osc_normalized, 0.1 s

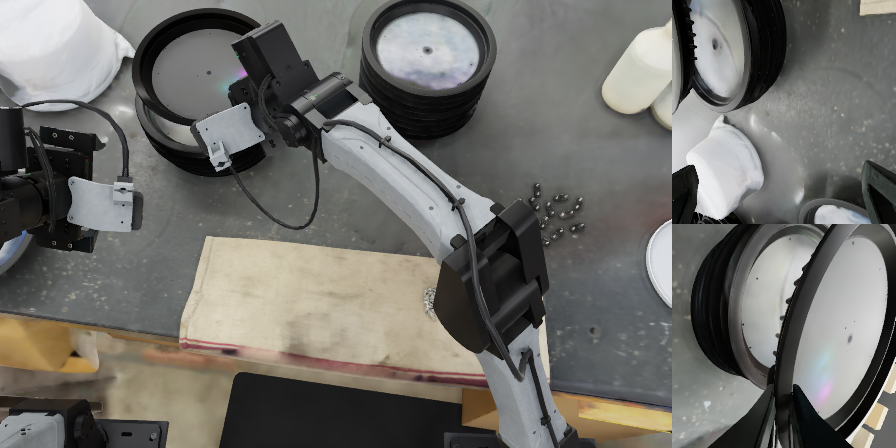R 446 102 185, 51 47 -72, 56 46 69, 10. L 308 283 205, 61 -13 -78, -78 9 -63, 97. Camera -33 -28 840, 42 0 -91, 4 -100 2

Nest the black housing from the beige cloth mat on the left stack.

[0.011, 0.014, 0.000, 0.000, 0.000, 0.000, 1.00, 0.000, 0.000, 0.000, 0.000, 0.000, 0.000, -1.00]
